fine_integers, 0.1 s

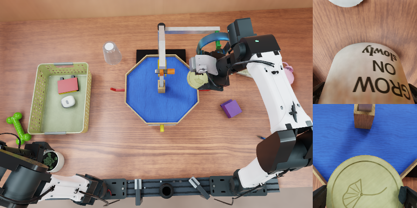R 349 -114 214, 8 57 -82, 99 3 11, 76. L 103 441 39, -3 -34 -94, 100 -8 -1, 78. Camera 33 31 895, 32 0 -95, -2 -100 -1
34939,-11380,21422,-18479,-19756,-6930,7564,10312,44143,3940,21218,19539,-3805,7770

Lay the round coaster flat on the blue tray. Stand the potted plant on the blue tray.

37335,-8621,21131,-18573,-19222,-6736,3435,10311,44143,3942,21219,19537,-3805,3687
